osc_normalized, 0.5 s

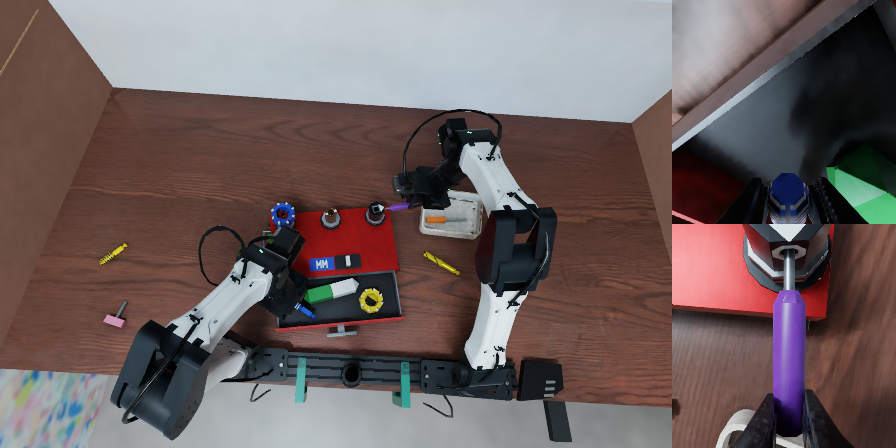R 397 -121 99, -11 42 -90, 97 24 0, 13. L 138 148 56, -11 -22 -97, 88 -48 1, 15. Camera -15 52 931, 38 1 -92, 7 -100 1

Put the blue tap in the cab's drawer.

[0.000, 0.000, 0.000, 0.000, 0.000, 0.000, 1.00, 0.019, -0.008, -0.087, -0.009, -0.021, -0.001, 1.00]
